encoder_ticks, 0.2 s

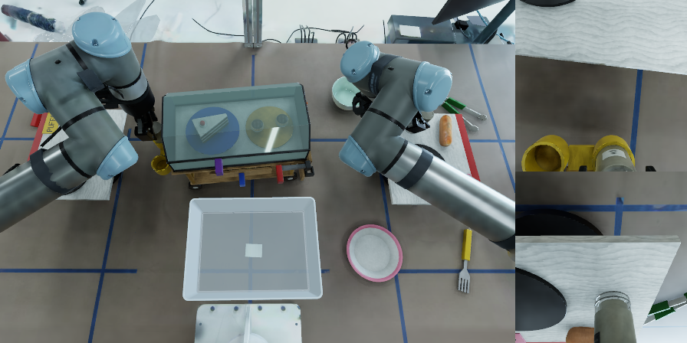R joints 46 -53 90 -127 88 -44, 562 -467 168, -4 -76 -65, 100 -5 0, 58. L joints -48 -127 -93 -81 -119 -147, 552 242 156, 0 7 -100, 100 8 0, 55. Camera 177 -26 811, 35 -1 -94, -2 -100 0
2573,1440,3068,604,3053,1548,58,1502,604,985,1121,693,379,55

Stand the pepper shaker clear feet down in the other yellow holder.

2625,1372,3143,717,3181,1510,58,1490,597,961,1157,686,390,54
